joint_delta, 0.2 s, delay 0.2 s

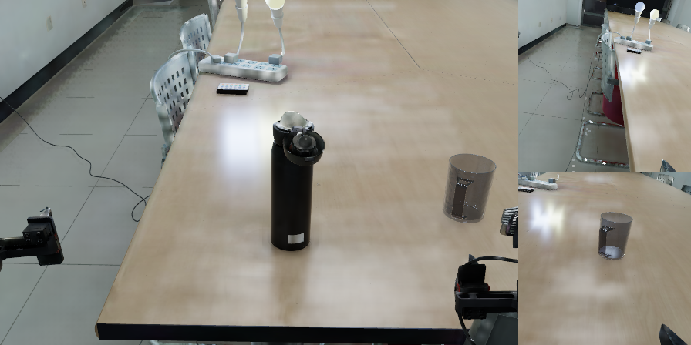R joints 1 2 1 -5 1 -4, 245 -299 128, 99 2 -13, 2 -100 6, 89. L joints 1 2 1 -1 -2 -7, 242 312 157, 100 6 -4, 7 -99 12, 88. Camera -333 -47 536, 89 8 -46, 9 -100 0

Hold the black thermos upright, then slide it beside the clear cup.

R479724527655403489500 L408627505615489512483
